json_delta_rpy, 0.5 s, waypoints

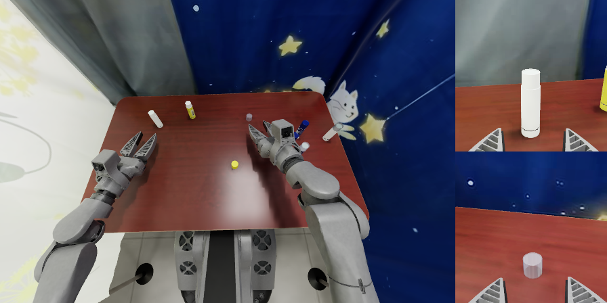R 479 -145 58, 85 24 -47, 26 -97 -1, 50. L 442 284 54, 95 -16 -26, -17 -99 0, 50. Base. Camera 128 -35 563, 43 2 -90, -1 -100 -2

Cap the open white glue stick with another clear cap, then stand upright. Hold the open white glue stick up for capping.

{"right": {"position": {"x": 12.6, "y": 5.6, "z": -0.9}, "grip": 0.43}, "left": {"position": {"x": 0.1, "y": -0.2, "z": 0.1}, "rotation": {"roll": -0.1, "pitch": -0.1, "yaw": 0.0}, "grip": 0.43}, "base": {"forward": -0.2, "left": -0.1, "turn_left": 0.0}}
